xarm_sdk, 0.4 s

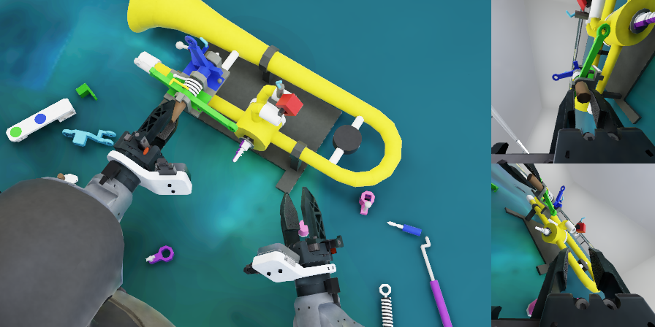R 278 -132 122, 83 54 13, 29 -62 73, 29. L 323 72 137, 99 -15 -3, -5 -18 -98, 19. Camera 6 -175 949, 33 14 -93, 40 -92 0
right.set_servo_cartesian([278.0, -132.1, 121.8, 79.8, -42.4, 130.1])
right.set_gripper_position(296)
left.set_servo_cartesian([322.7, 71.8, 137.0, -91.5, -10.9, -98.5])
left.set_gripper_position(197)

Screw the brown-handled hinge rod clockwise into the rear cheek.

right.set_servo_cartesian([278.2, -132.4, 121.9, 79.8, -42.3, 130.1])
right.set_gripper_position(302)
left.set_servo_cartesian([322.7, 72.0, 137.1, -91.4, -12.2, -98.1])
left.set_gripper_position(0)
